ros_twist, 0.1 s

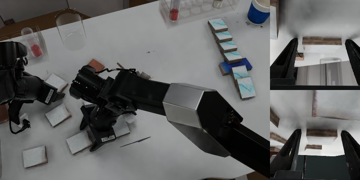R 327 115 14, -8 52 -85, -99 -16 0, 59. L 496 178 15, 32 -38 -87, 75 66 -1, 73. Camera 78 73 741, 42 -14 -90, -32 -95 0

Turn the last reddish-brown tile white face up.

right_twist: {linear: {x: -0.014, y: -0.071, z: 0.066}, angular: {x: -0.02, y: 0.01, z: 0.01}}
right_gripper: {position: 0.060}
left_twist: {linear: {x: -0.003, y: -0.024, z: 0.109}, angular: {x: 0.08, y: -0.05, z: -0.07}}
left_gripper: {position: 0.073}
